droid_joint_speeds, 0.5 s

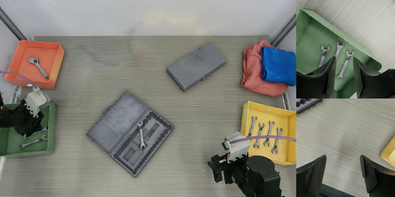R joints 13 40 32 -35 -7 -6, 213 -236 136, 68 29 -67, 38 -92 0, 61. L joints 22 100 75 -56 26 68, 335 395 97, 30 -35 -89, -73 -68 2, 31. Camera 135 -7 863, 37 1 -93, 1 -100 0

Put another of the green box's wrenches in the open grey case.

[0.00, 0.00, 0.00, 0.00, 0.00, 0.00, 0.33, 0.35, 0.53, 0.38, -0.15, 0.02, 0.67, 0.67]
